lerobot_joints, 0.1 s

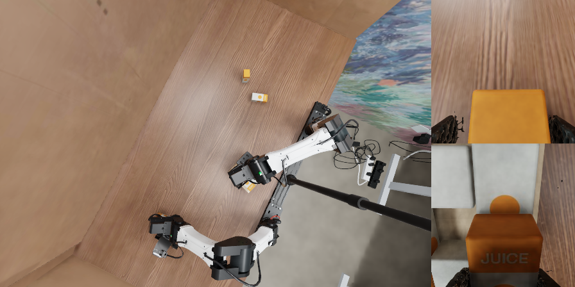R joints 54 112 92 -73 0 -18, 220 41 111, -1 0 -100, 95 -31 -1, 36. L joints 20 124 80 -24 -48 -60, 389 527 57, -2 78 -62, 100 0 -3, 61. Camera 366 72 964, 3 -6 -100, -90 -44 0
{"right_j1.pos": 53.8, "right_j2.pos": 112.1, "right_j3.pos": 92.0, "right_j4.pos": -72.6, "right_j5.pos": -0.4, "right_j6.pos": -18.2, "right_grip.pos": 39, "left_j1.pos": 19.9, "left_j2.pos": 124.1, "left_j3.pos": 80.5, "left_j4.pos": -23.9, "left_j5.pos": -47.9, "left_j6.pos": -59.6, "left_grip.pos": 67}

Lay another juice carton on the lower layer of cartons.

{"right_j1.pos": 53.9, "right_j2.pos": 112.2, "right_j3.pos": 92.2, "right_j4.pos": -72.2, "right_j5.pos": 0.1, "right_j6.pos": -17.9, "right_grip.pos": 28, "left_j1.pos": 19.9, "left_j2.pos": 124.1, "left_j3.pos": 80.4, "left_j4.pos": -23.0, "left_j5.pos": -48.0, "left_j6.pos": -59.1, "left_grip.pos": 68}
